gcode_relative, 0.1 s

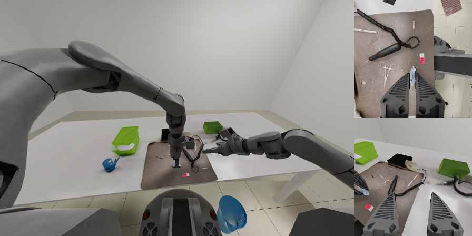R 344 -200 114, 61 36 -71, 51 -86 0, 118. L 263 25 56, 0 0 -100, -100 -5 0, 19. Base. Camera -122 25 609, 87 0 -50, 0 -100 0

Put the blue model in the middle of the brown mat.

T2 G91 G1 X-1.3 Y-0.3 Z-5.7 A0.0 B0.3 C0.2 S14.9
